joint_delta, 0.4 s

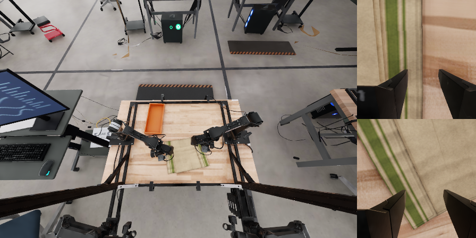R joints 17 87 57 -43 -3 -68, -91 -158 94, -13 27 -96, 12 96 25, 45. L joints -20 105 64 -34 8 61, -151 120 37, -21 -18 -96, -15 98 -15, 37. Camera -288 -9 1029, 42 1 -91, -1 -100 -2

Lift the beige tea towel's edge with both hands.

R506563543464484436499 L497507509499497485499
